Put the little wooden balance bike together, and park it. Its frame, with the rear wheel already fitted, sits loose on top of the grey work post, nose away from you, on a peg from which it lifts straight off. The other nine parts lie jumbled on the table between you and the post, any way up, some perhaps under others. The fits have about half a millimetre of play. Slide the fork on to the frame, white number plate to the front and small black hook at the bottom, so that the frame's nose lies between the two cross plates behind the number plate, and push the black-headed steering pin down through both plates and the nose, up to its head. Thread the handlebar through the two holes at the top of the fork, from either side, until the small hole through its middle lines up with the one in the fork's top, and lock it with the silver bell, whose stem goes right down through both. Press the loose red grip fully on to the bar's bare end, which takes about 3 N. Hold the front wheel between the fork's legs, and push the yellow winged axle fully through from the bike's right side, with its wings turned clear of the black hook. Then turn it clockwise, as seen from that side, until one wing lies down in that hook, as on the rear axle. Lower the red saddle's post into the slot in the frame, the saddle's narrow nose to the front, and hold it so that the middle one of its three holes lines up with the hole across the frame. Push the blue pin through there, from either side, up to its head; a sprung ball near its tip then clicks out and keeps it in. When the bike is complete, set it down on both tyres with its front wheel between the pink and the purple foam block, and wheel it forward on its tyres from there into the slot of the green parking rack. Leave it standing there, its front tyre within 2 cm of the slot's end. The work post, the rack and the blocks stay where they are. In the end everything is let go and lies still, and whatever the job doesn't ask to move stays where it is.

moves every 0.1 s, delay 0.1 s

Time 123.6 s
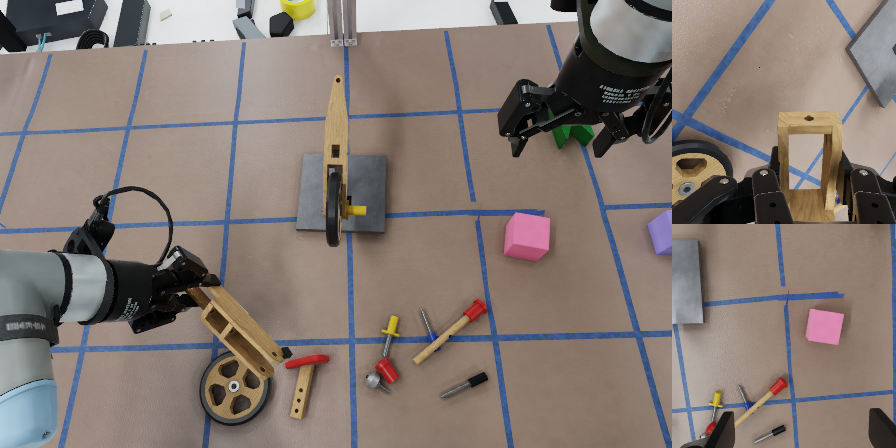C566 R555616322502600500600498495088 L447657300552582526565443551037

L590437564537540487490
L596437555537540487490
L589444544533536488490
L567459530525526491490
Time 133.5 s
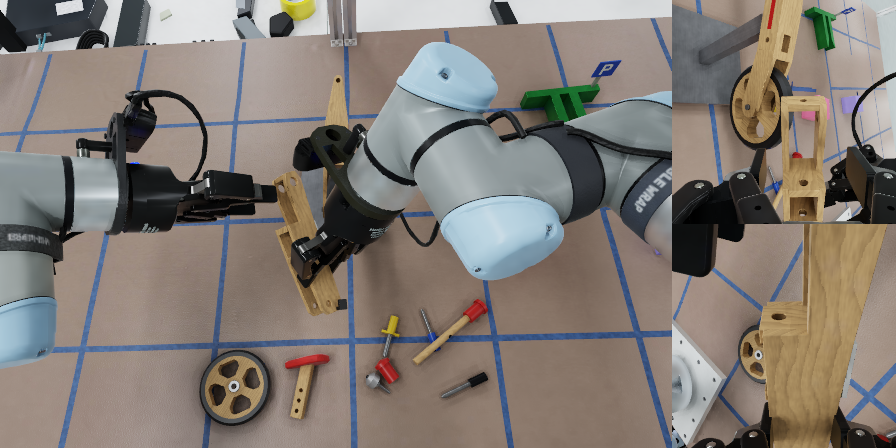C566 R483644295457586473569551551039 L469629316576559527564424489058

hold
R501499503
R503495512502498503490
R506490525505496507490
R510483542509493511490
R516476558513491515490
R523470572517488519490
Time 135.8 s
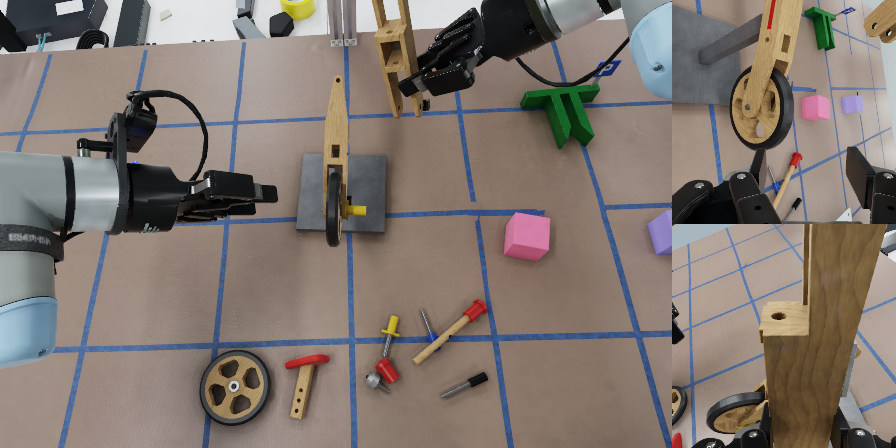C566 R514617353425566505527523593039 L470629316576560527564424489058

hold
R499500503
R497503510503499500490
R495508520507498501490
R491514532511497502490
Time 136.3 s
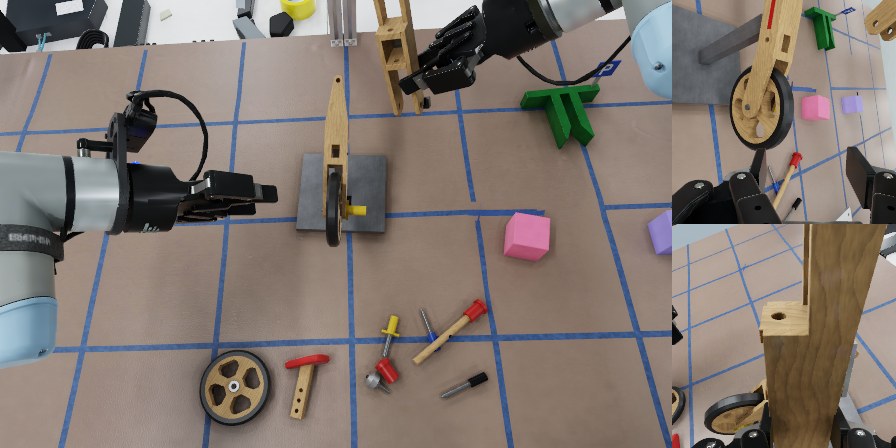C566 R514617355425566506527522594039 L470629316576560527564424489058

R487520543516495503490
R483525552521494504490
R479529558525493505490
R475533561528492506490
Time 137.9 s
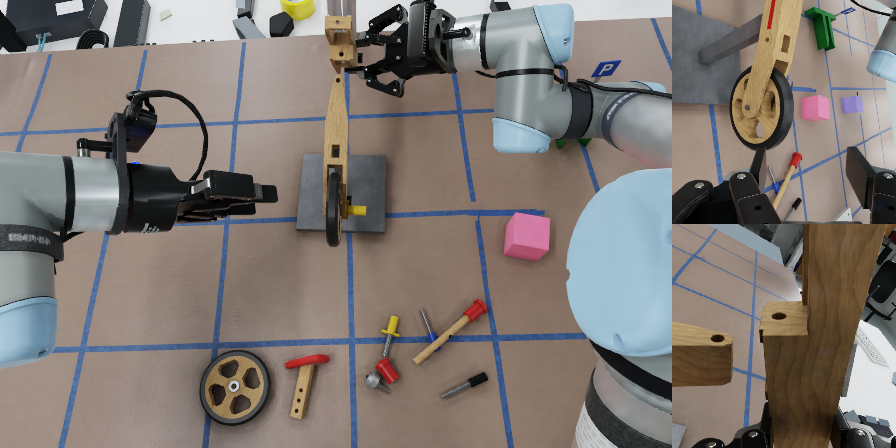C566 R494645390411537528505447585039 L470629316576560527564424489058

R497505500
R498503500
R498502500
hold
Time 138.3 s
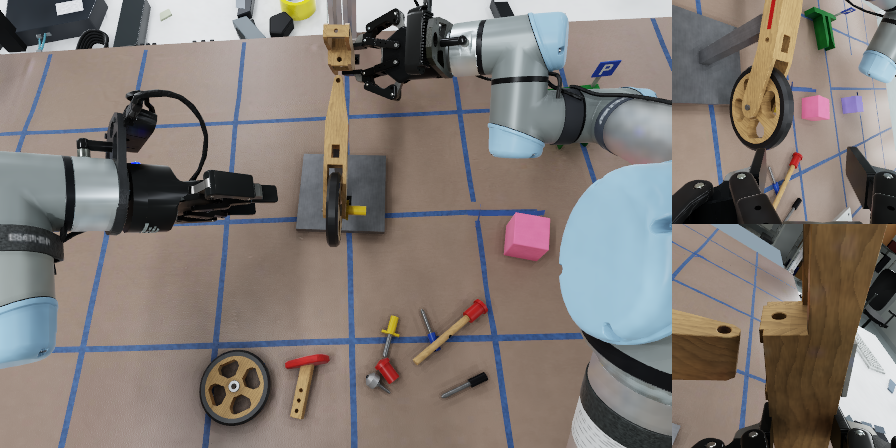C566 R493646390411536528504445584039 L470629316576560527564424489058

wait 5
L501500500
L502501499497500499500
L505503498495499498500
L509505495491498497500
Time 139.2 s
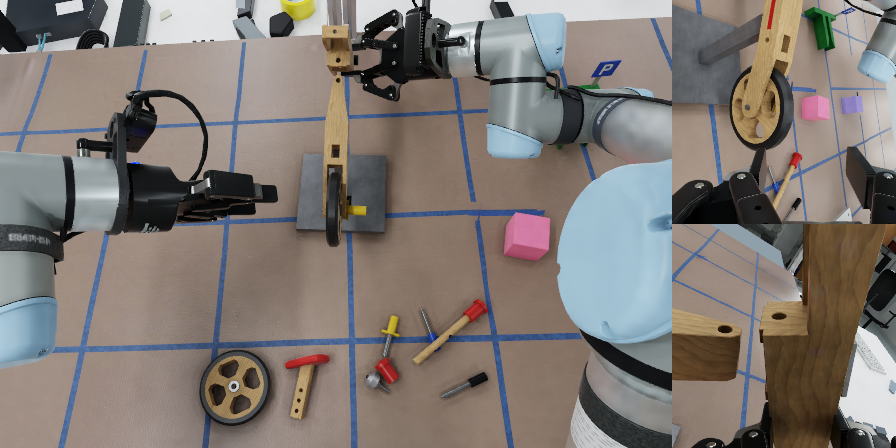C566 R493646390411536528504446584039 L470629316576560527564424490058

L513507493487497496500
L517509490482496496500
L521511488478495495500
L525513485474494495500
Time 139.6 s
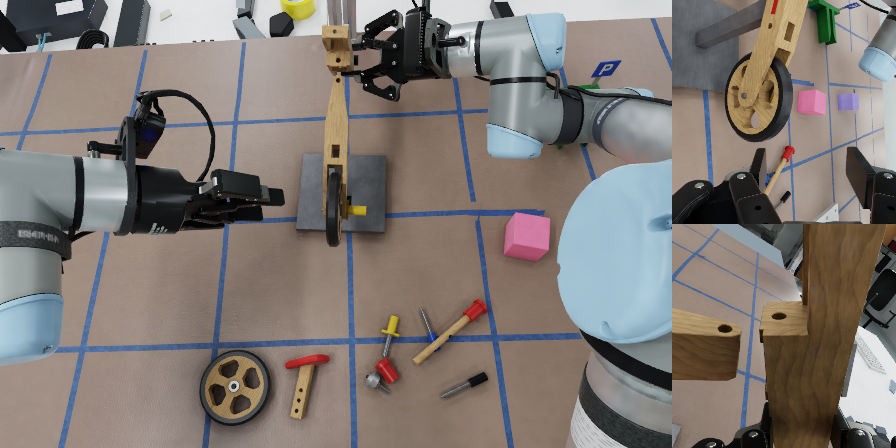C566 R493646390411536528504446584039 L473631314577560522561421501058

L528515483471493495500
L531517480467492495500
L534519477464491496500
L536520474460490496500
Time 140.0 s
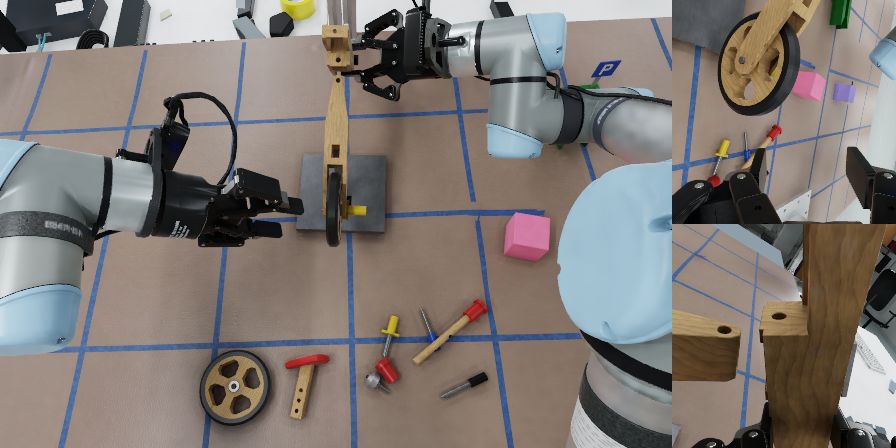C566 R493646390411536528504446584039 L480634310579560512557421524058

L538521471458489498500
L539522468455488499500
L540522464453488501500
L541523461451488503500
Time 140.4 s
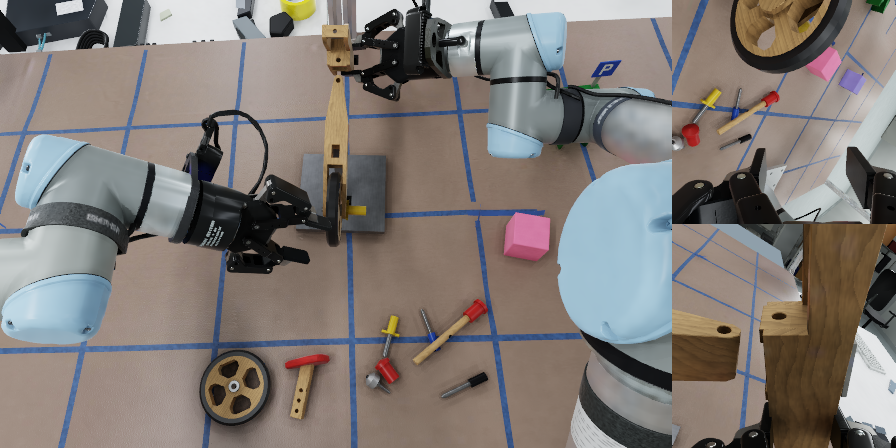C566 R493646390411536528504446584039 L489639303580560497551434555058

L542523458449488505500
L542523456447487508500
L542523453446487511500
L541523451446487514500
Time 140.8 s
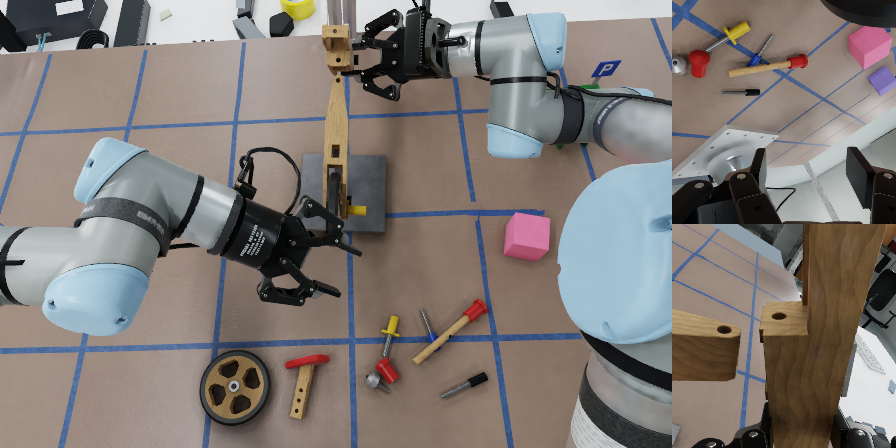C566 R493646390411536528504446584039 L499645293579558480546467582058

L540523449446488516500
L539523447446488519500
L537523445446488522500
L536523443447489524500
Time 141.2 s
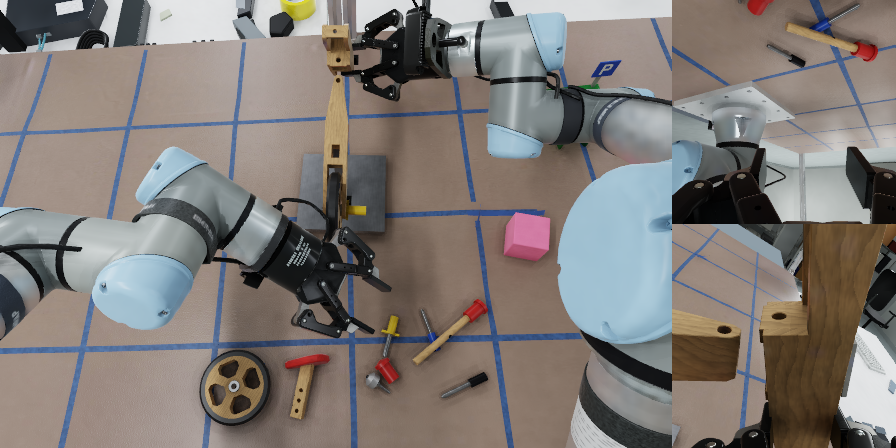C566 R493646390411536528504446584039 L509650281574555462538513592058

L534522442448489527500
L532521441450490529500
L530520441451491531500
L527519441453492533500
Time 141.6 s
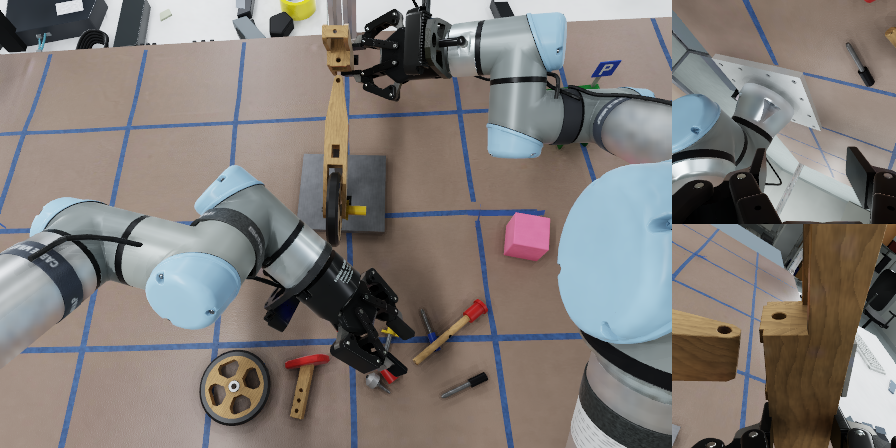C566 R493646390411536528504446584039 L517656267567550445522557579058

L525519442456493534500
L522518443458493535500
L520517444461494535500
L517516445463495536500
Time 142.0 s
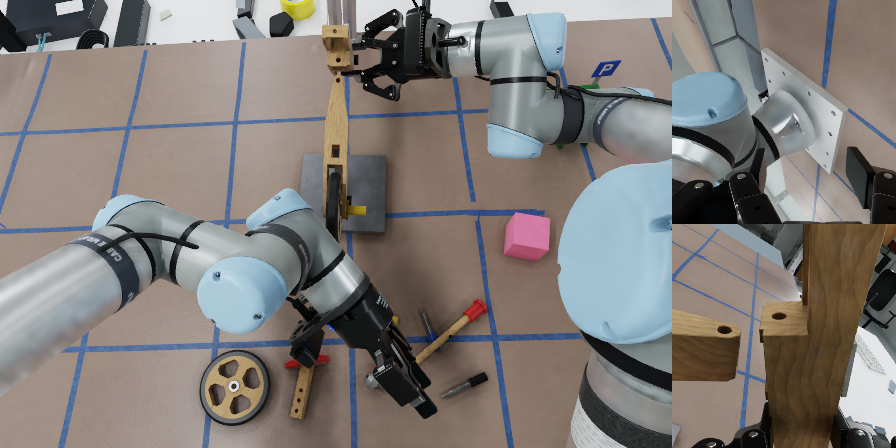C566 R493646390411536528504446584039 L523660253557544431497585553058

L515515447466496535500
L513514449468497535500
L511513452471497534500
L509512455474498532500
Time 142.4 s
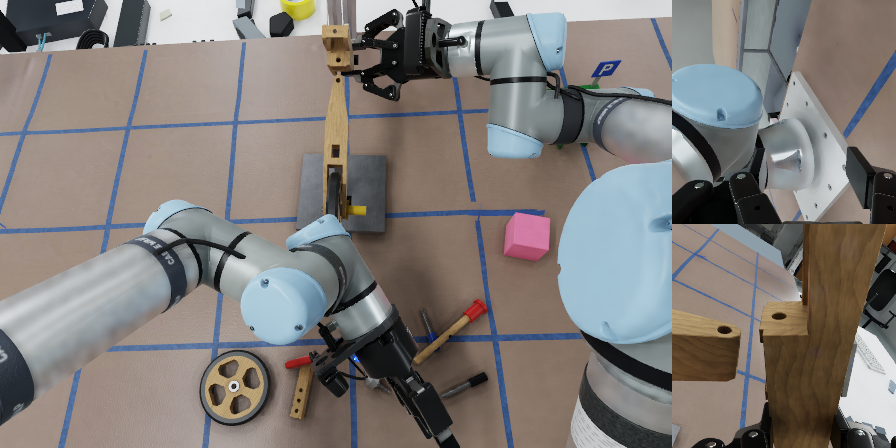C566 R493646390411536528504446584039 L526663241548538421470592526058

L508511459477499530500
L506510462479499528500
L505508467482500525500
L504507471485500522500
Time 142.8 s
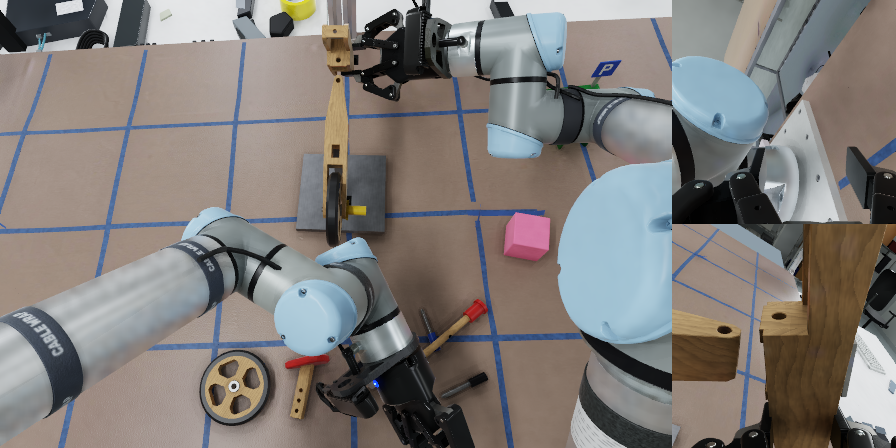C566 R493646390411536528504446584039 L528666231540533414448585509058

L503506476488500519500
L502505481491500515500
L501504486493500511500
L501502491496500507500
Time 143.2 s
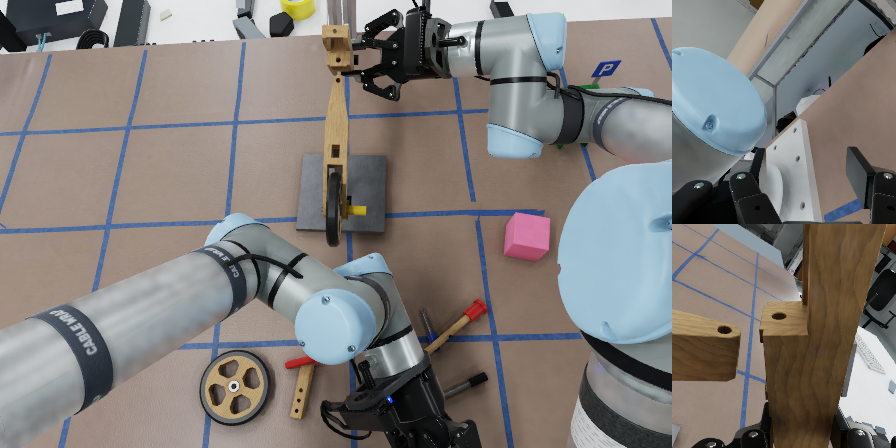C566 R493646390411536528504446584039 L529667225535530411436577501058

L501501495497500504500
L500501497
hold
hold
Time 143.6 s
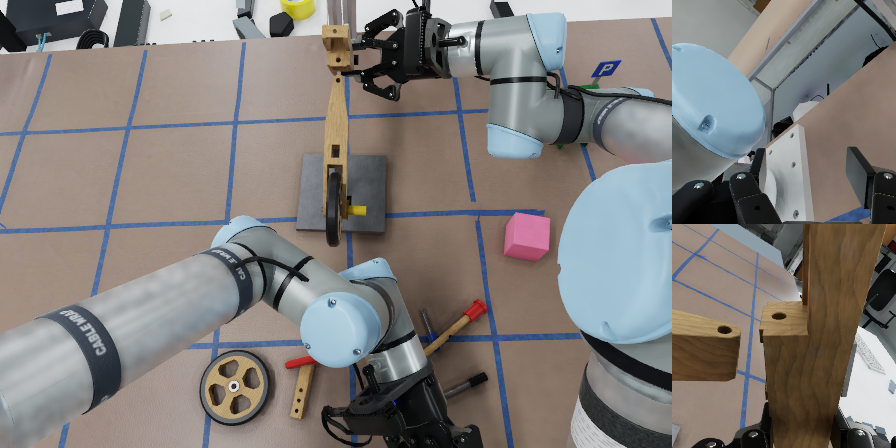C566 R493646390411536528504446584039 L529667224534529411433574499058

L501501500500502501500
L502503504502505502500
L504507509504509504500
L506511516507515506500
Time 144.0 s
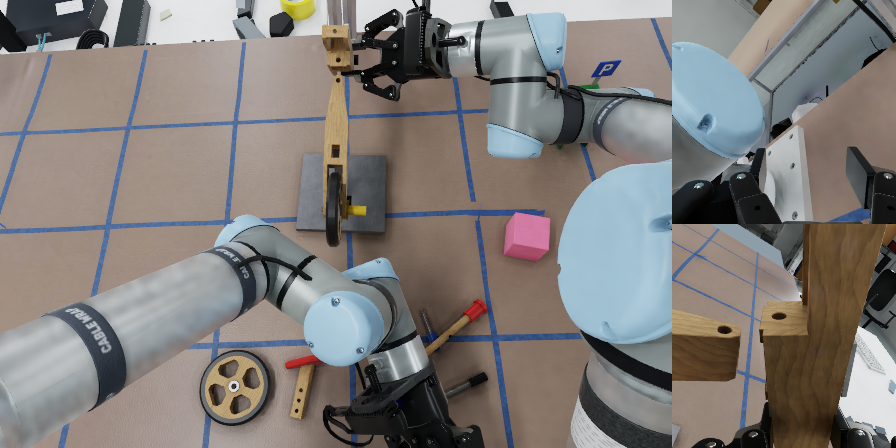C566 R493646390411536528504446584039 L529668225532530410432574501058

L509516523510520509500
L511520531514525511500
L515524539517530513500
L518527547521533515500
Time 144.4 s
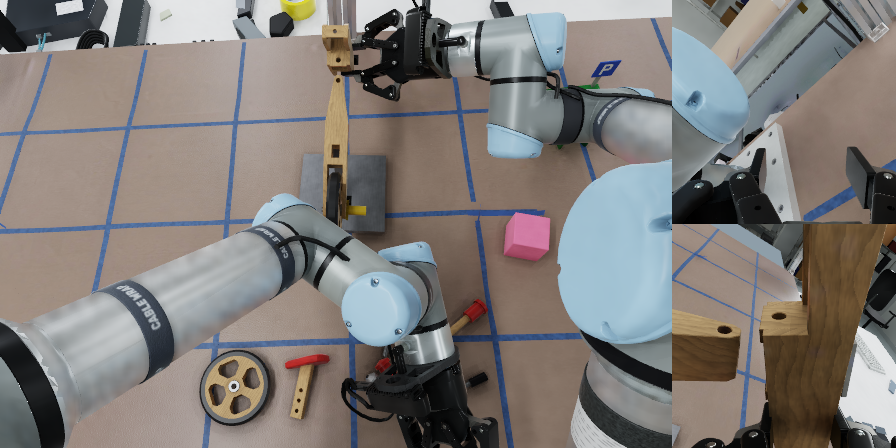C566 R493646390411536528504446584039 L531672230513540409428567519058

L522529554524535516500
L526530559527536517500
L531529563529536516500
L535527565531535516500
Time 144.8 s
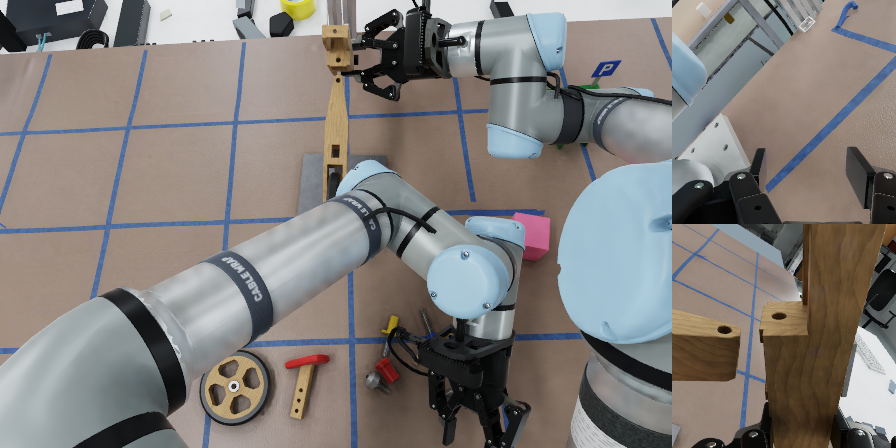C566 R493646390411536528504446584039 L537679243481557420431550552058

L539524564532533514500
L541520562532531513500
L542516557531528511500
L541511551529525509500
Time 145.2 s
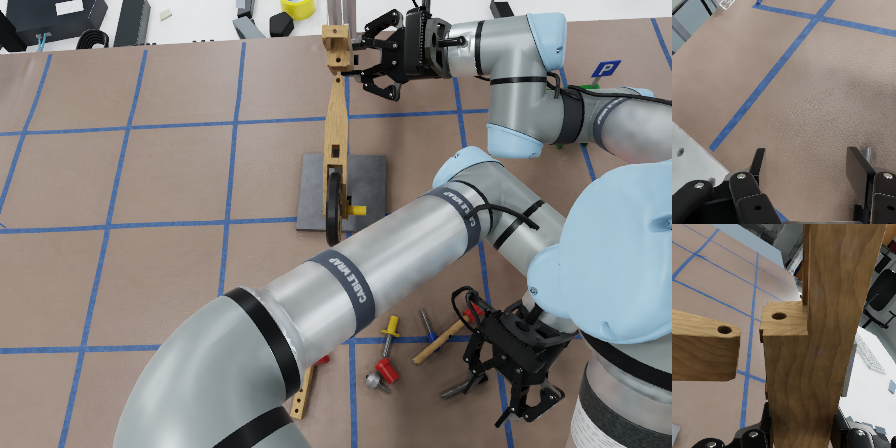C566 R493646390411536528504446584039 L546685258454570446445525580058

L537508543525521507500
L531505534521517505500
L524502524515512504500
L515501516510508502500
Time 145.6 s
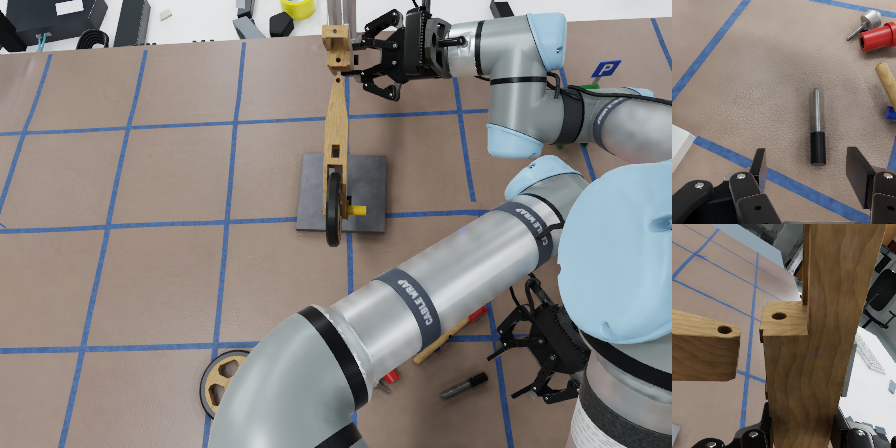C566 R493646390411536528504446584039 L554687268443576470459505591058

L509500509506504501500
L504500505503502501500
L502500503
hold
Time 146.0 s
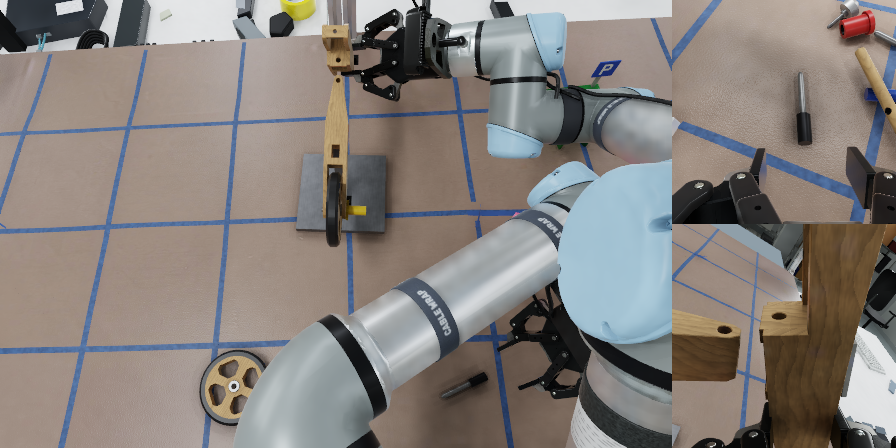C566 R493646390411536528504446584039 L557687270441577475462500592058

hold
hold
hold
hold
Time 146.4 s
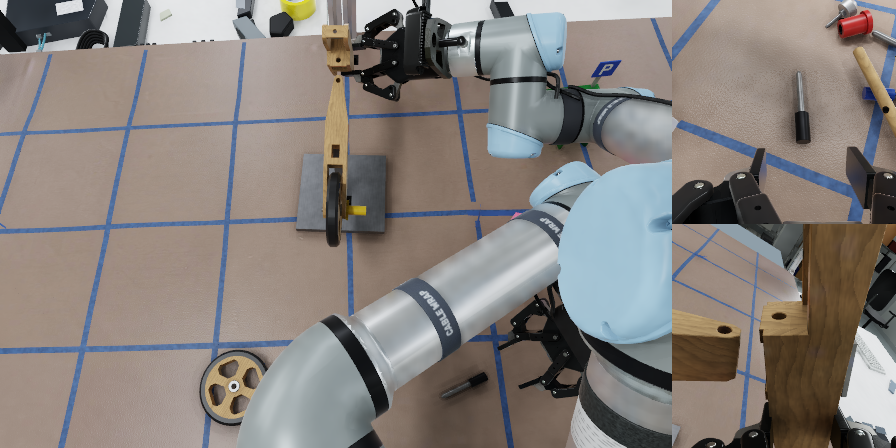C566 R493646390411536528504446584039 L557687270440576476462500592058

hold
L496505499500499500472
L492509498500499500472
L488513497500498500472
L488511497
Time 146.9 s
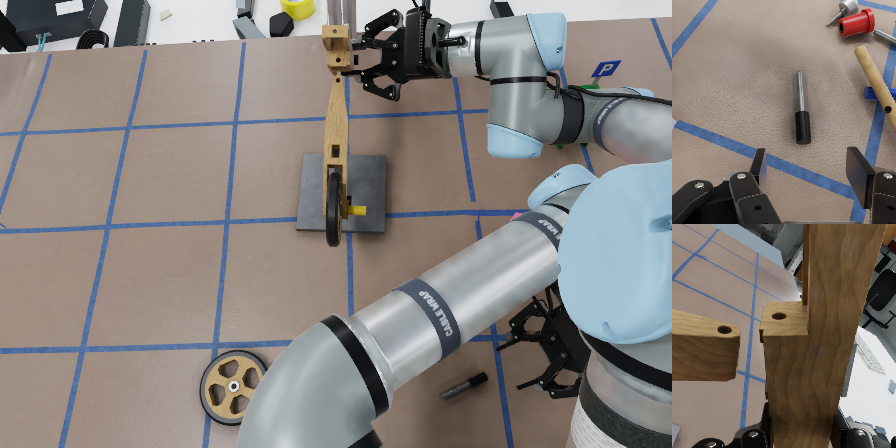C566 R493646390411536528504446584039 L556689270440576475462500592044

L487511496500498499486
L487513496
L486514495500498499500
L488512496
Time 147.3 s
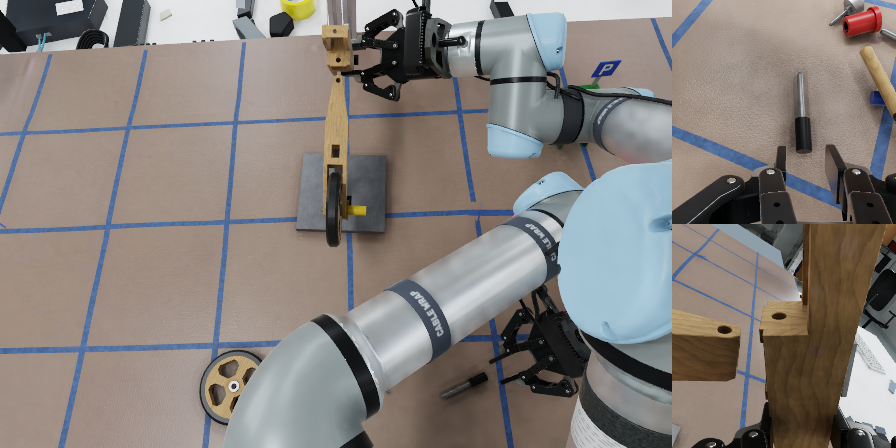C566 R493646390411536528504446584039 L553692269441576475460500592030

L488512496
L488513496
L489512496
L490511496
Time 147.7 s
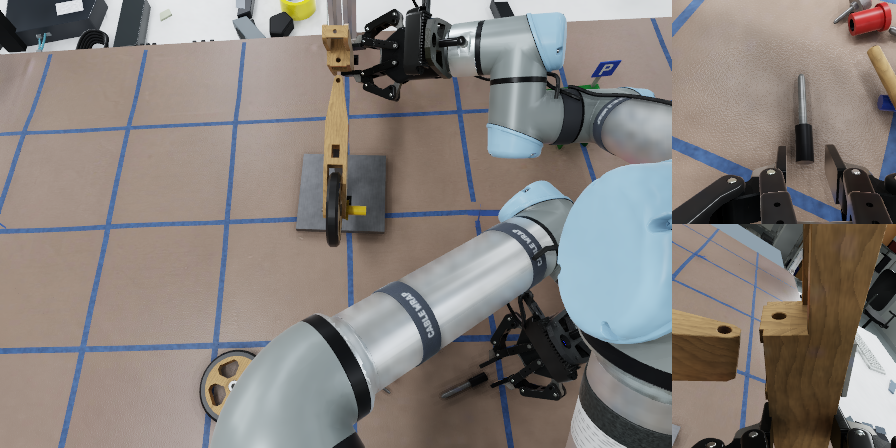C566 R493646390411536528504446584039 L550696268441577474460500591030

L492508497
L493506497
L495504498
L496503499
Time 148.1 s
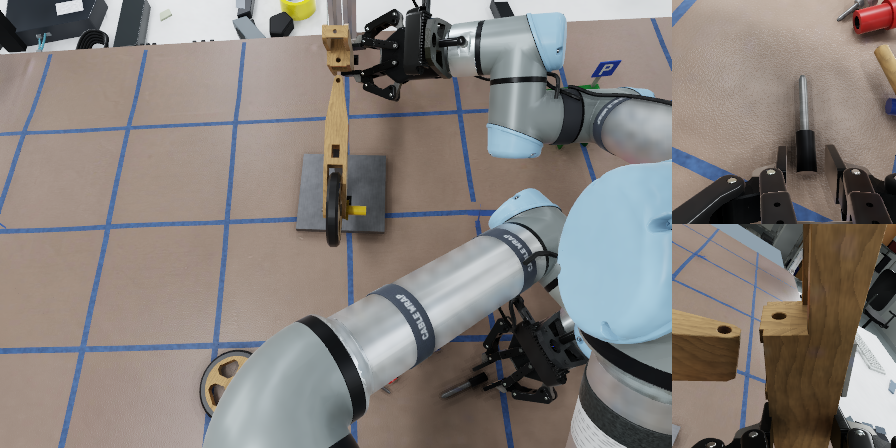C566 R493646390411536528504446584039 L548698267441577474459500591030

L497501500
hold
L499499500500500500471
L499499500500500500471
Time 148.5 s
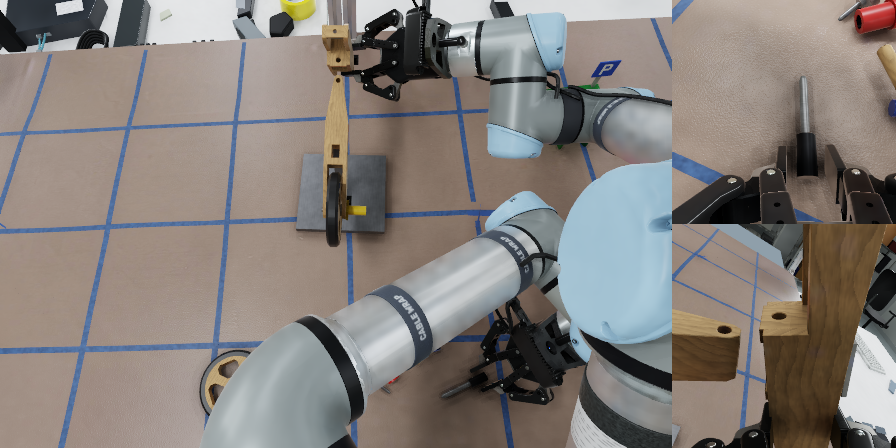C566 R493646390411536528504446584039 L547699267441577474459500591030

L500499500500500500471
hold
L501496500500500500486
L501496501500500500486
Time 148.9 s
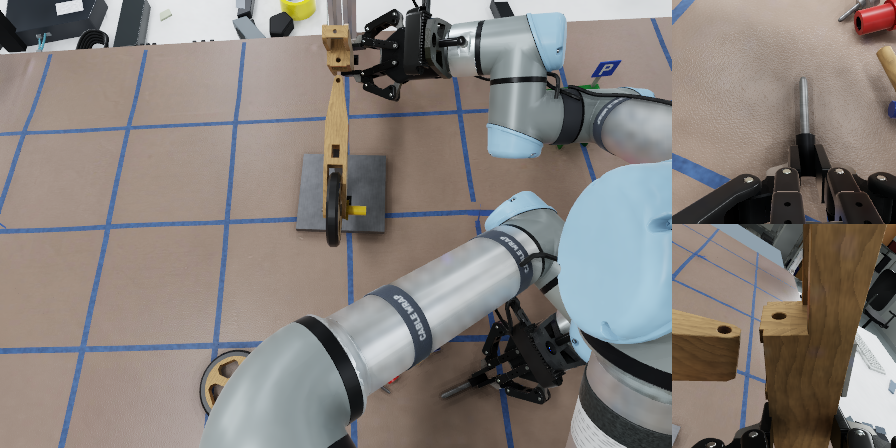C566 R493646390411536528504446584039 L547698267441576474459500591014

L501496501500500500486
L501497501
L501498500
hold
hold
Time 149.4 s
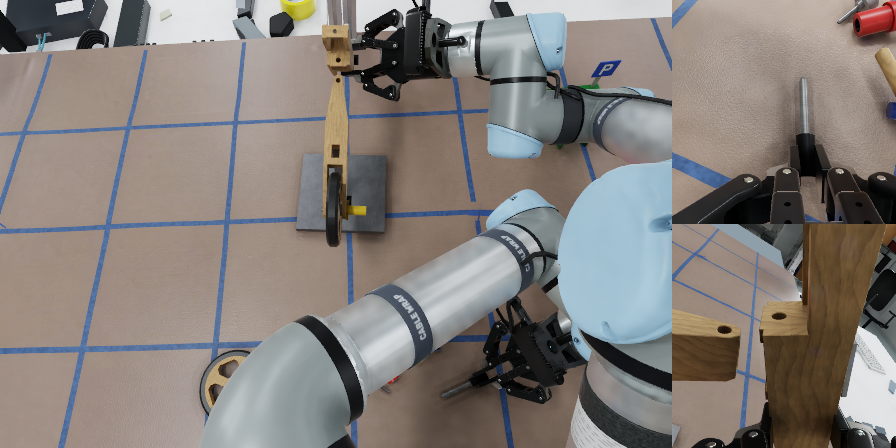C566 R493646390411536528504446584039 L547697267441576474459500591014

L500492500
L500486500
L500463500
L500442500
L500448500
L500460499
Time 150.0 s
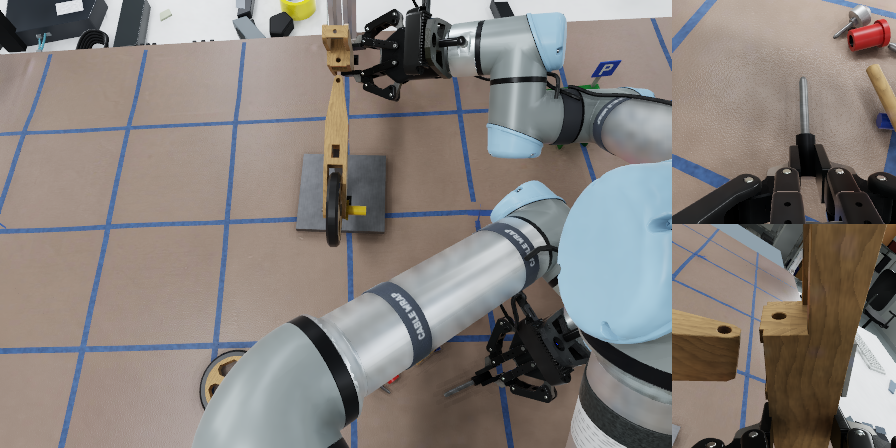C566 R493646390411536528504446584039 L547689267441576474459500591014

L500476499
L500487499
L500494499
hold
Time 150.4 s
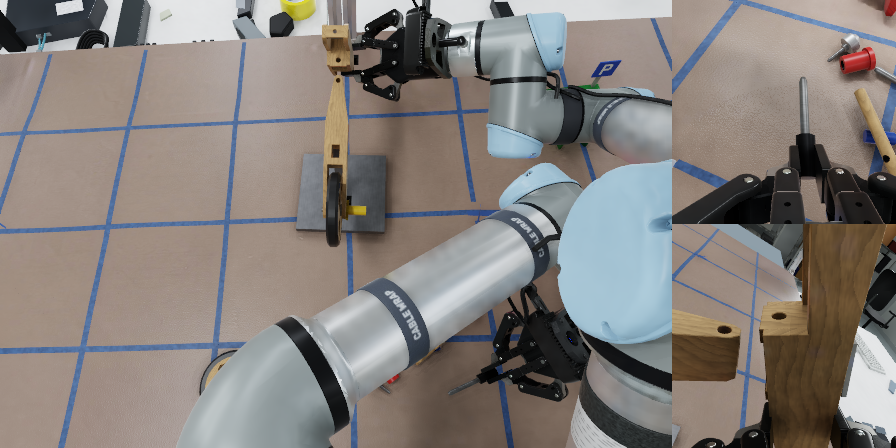C566 R493646390411536528504446584039 L547682267441576474459500591014

L501503500
L501505500
L500505500
L500505500
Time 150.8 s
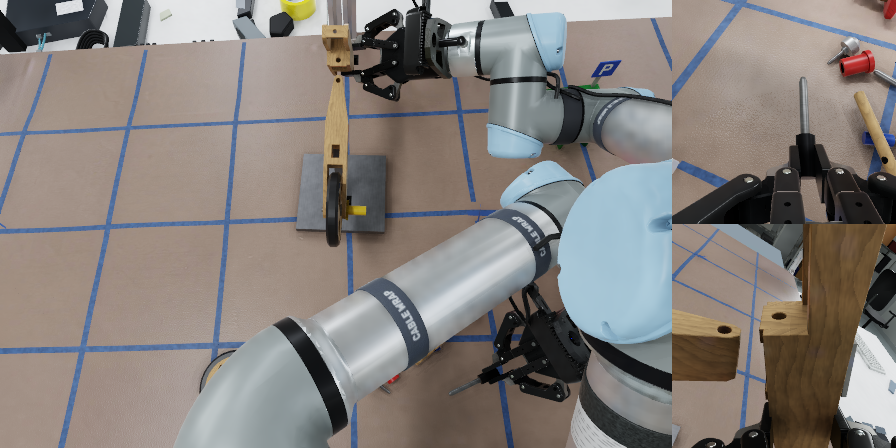C566 R493646390411536528504446584039 L547681267441577474459500591014

L500504500
L499504500
L499503500
hold
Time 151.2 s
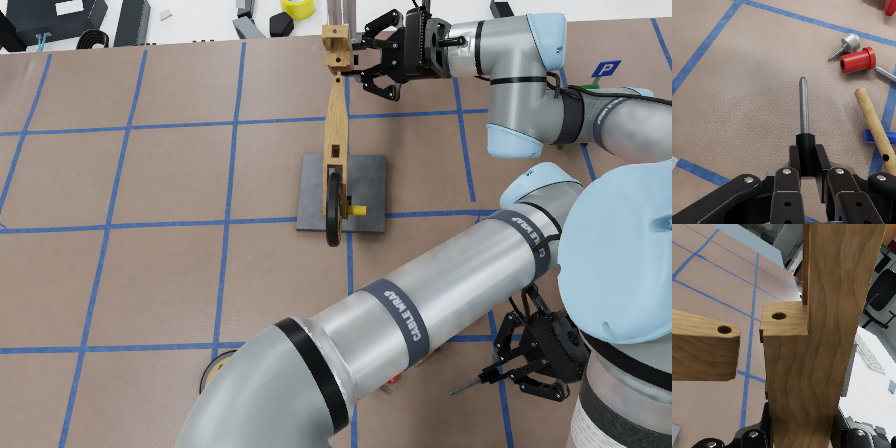C566 R493646390411536528504446584039 L547682267441577474459500591014

hold
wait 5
R500502496
R499503492
R499503492
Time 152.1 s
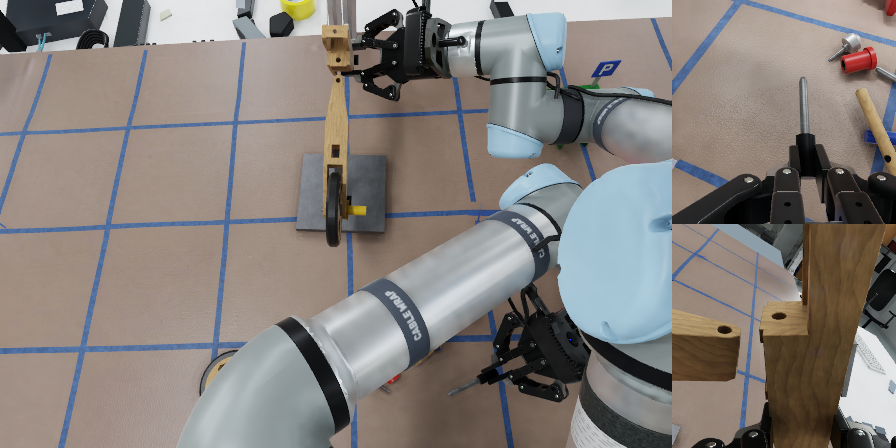C566 R493647390411536528504446584039 L547683267441576474459500591014

R499502491
R499501491
R499501493
R499501494
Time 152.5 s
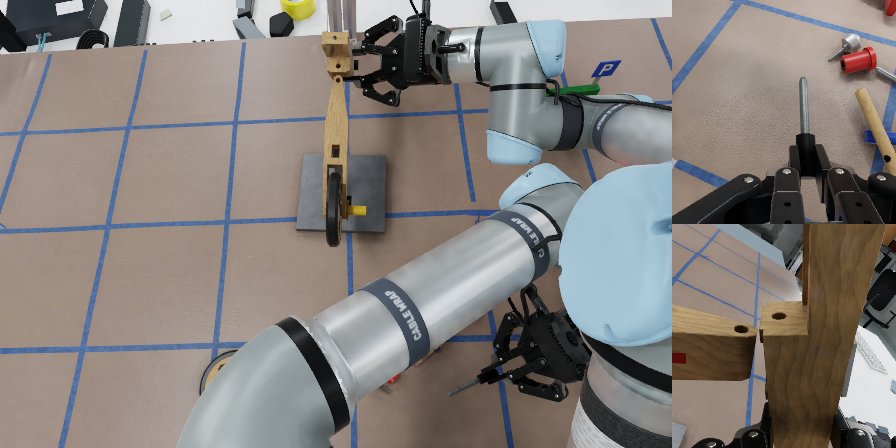C566 R493648388411536528504446584039 L547683267441576474459500591014

R499502497
R499503499
R499503500499500500490
R499504500498500500490
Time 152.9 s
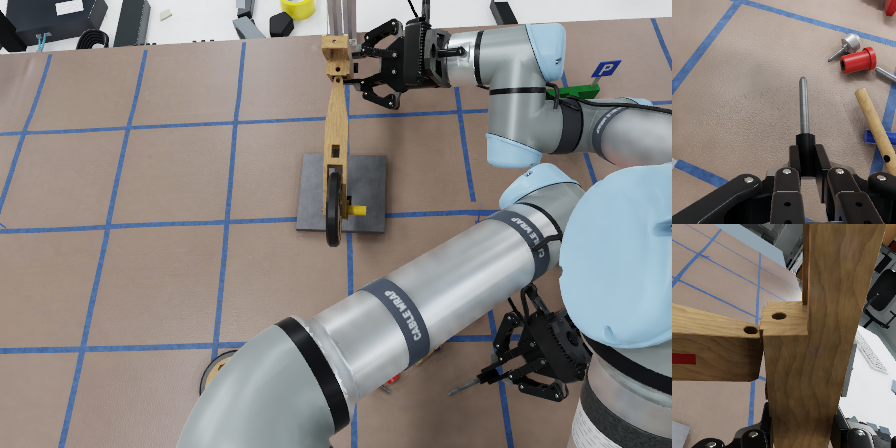C566 R493648387411536528504446584039 L547683267441576474459500591014

R499506498493500501490
R499507497488500501490
R500506497489500501490
R500505495488500501490
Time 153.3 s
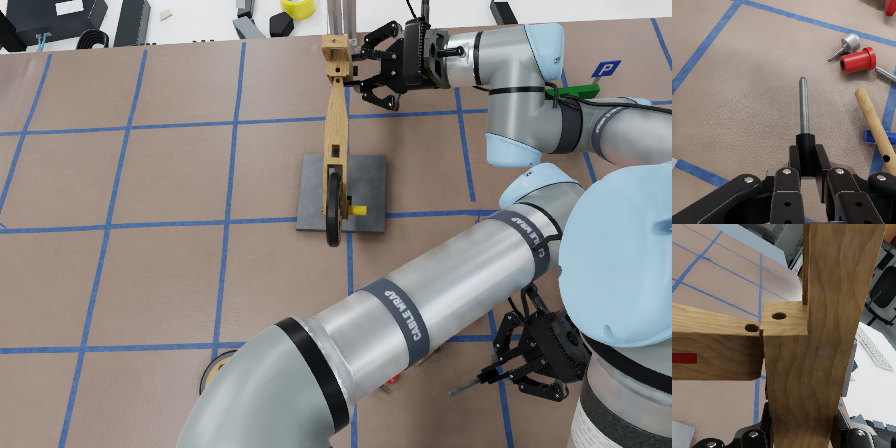C566 R492650387411537525505451587039 L547683267441576474459500591014

R500504495488500501490
R500503495489500500490
R500503495491500500490
R500502495493500500490
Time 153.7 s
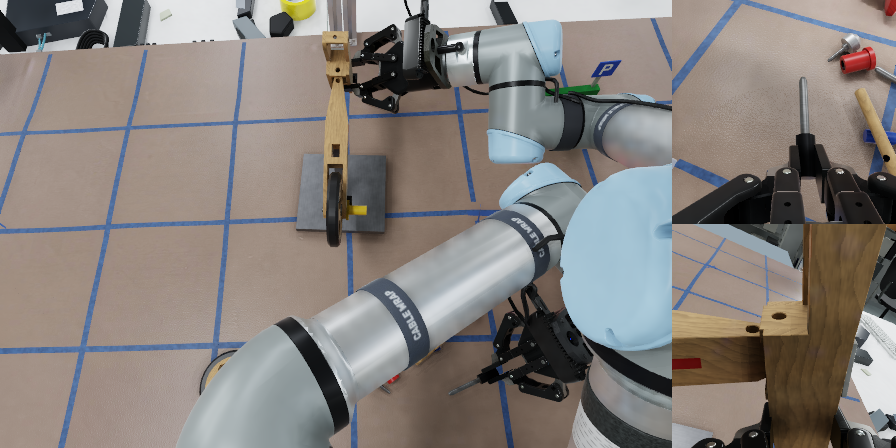C566 R492651386410539522505459591039 L547683267441576474459500591014

R500502494495500500490
R500501494496500500490
R500501494
R500501495
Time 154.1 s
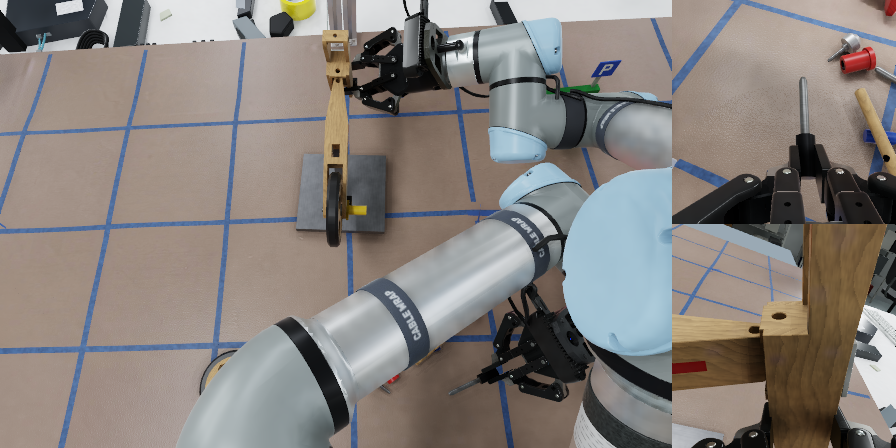C566 R492652385410539520505463593039 L547683267441576474459500591014

R500501495
R500501496
R500500496
R500500496
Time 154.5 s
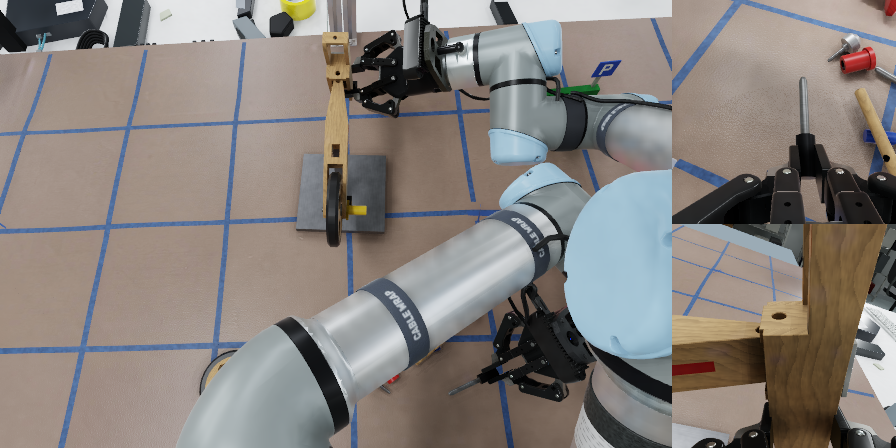C566 R492652384410540520505464593039 L547683267441576474459500591014

R500500496
R500500496
R500500496
R500500496
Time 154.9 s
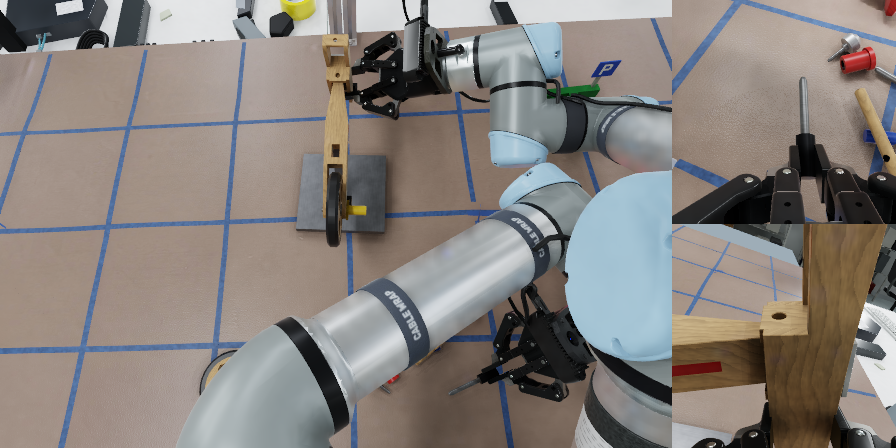C566 R492652383410540520505464593039 L547683267441576474459500591014

R500500496
R500500497
R500499497
R500499498
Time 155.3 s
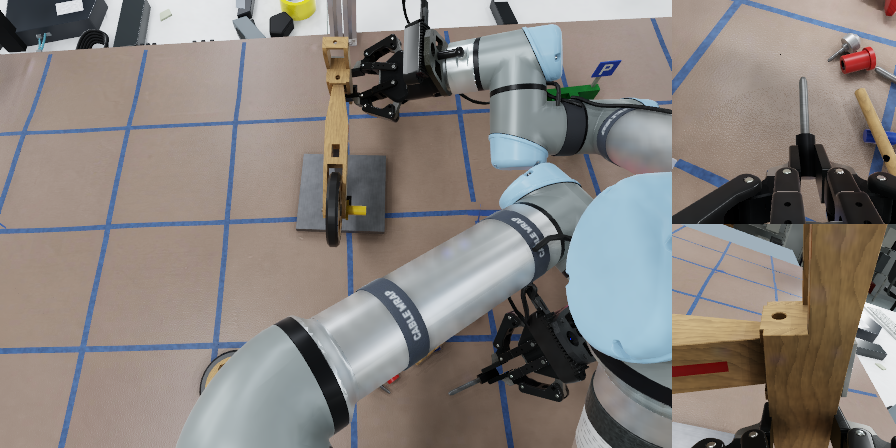C566 R492653382410540520505464593039 L547683267441576474459500591014

R500499498
hold
hold
hold
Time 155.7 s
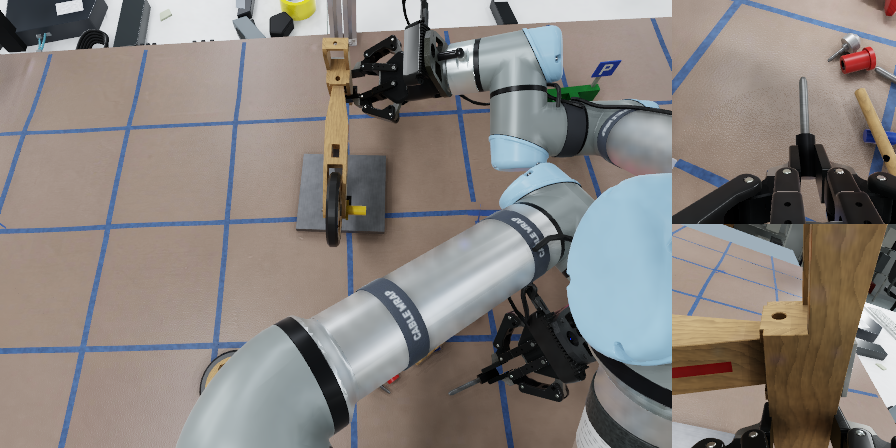C566 R492652381410540520505464593039 L547683267441576474459500591014

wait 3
L495501499500499501490
L480502498498498504490
L458505495495496508490
L432506491492493512490
L407506484489491517490
